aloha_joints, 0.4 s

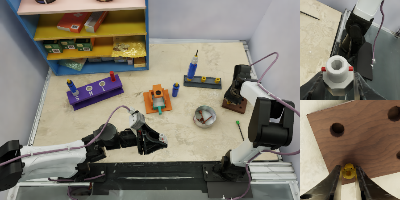R joints -9 94 55 -25 13 26, 335 -376 45, 37 -28 -88, -62 -79 -1, 13. L joints -69 54 18 38 14 -25, 75 -27 218, 14 -99 4, -90 -11 43, 28. Camera -165 22 949, 49 0 -87, -1 -100 0
[-1.198, 0.941, 0.307, 0.671, 0.247, -0.444, 0.32, -0.154, 1.638, 0.960, -0.443, 0.229, 0.451, 0.15]

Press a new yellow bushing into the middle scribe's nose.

[-1.172, 0.913, 0.314, 0.617, 0.263, -0.480, 0.00, -0.156, 1.601, 1.025, -0.545, 0.229, 0.449, 0.00]
